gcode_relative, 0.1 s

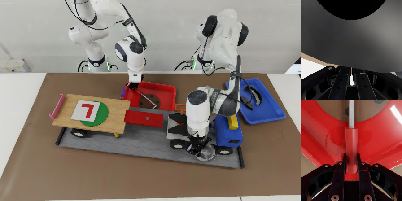R 299 -125 34, -9 -6 -99, 69 -72 -1, 20. L 763 183 94, 31 18 -93, -51 86 0, 3. Camera 1029 -78 907, -58 5 -81, 4 100 3

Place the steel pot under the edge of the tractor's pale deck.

T1 G91 G1 X0.1 Y0.1 Z-2.7 A0.0 B0.0 C0.0 S0.0
T2 G91 G1 X0.0 Y0.0 Z0.0 A0.0 B0.0 C0.0 S0.0
